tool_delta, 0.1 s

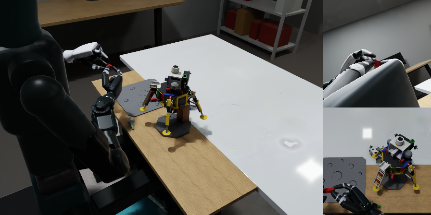R -217 509 1008, -19 -56 81, 79 40 46, 11, tips -31 66 212, -23 95 206, -28 67 143, -46 80 131, -69 90 130. L -238 506 1026, 88 30 -38, 41 -88 25, 34, tips 6 66 219, 1 120 214, 16 74 153, 34 84 140, 58 94 142. Camera 747, 0 58 81, 100 1 0

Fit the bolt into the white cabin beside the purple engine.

R500500500500500500489t500500500i500500500m500500500 L500498508501500501507t500501500i500500500
